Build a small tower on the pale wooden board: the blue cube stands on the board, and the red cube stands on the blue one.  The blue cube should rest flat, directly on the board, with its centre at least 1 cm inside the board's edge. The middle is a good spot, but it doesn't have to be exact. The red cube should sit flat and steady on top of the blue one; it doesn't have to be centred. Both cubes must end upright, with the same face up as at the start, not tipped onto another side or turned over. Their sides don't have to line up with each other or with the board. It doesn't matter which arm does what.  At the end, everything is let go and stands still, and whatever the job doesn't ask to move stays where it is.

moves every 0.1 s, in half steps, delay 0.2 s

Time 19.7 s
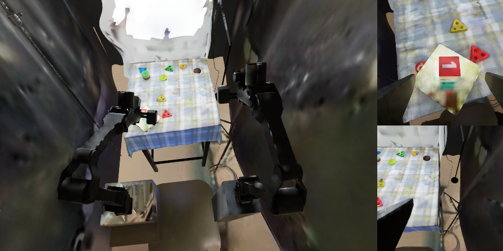C561 R545648367492566575599499511087 L442689364508577563599500488086

L498480478
L498480478
L499482479
L500490488
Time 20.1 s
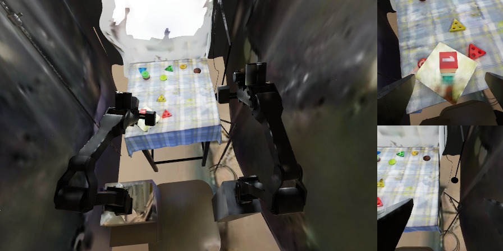C561 R545648367492566575599499511087 L441684360508577563599500488086

L501496497
hold
hold
hold
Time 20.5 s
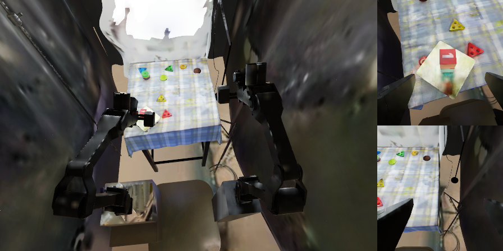C561 R545648367492566575599499511087 L441683358508577563599500488086

hold
hold
hold
hold
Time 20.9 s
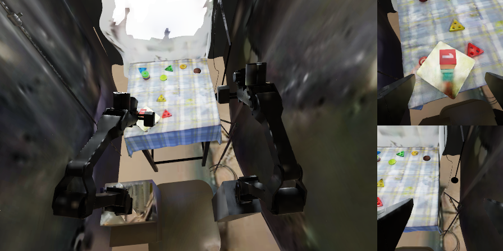C561 R545648367492566575599499511087 L441683359508577563599500488086

hold
hold
hold
hold
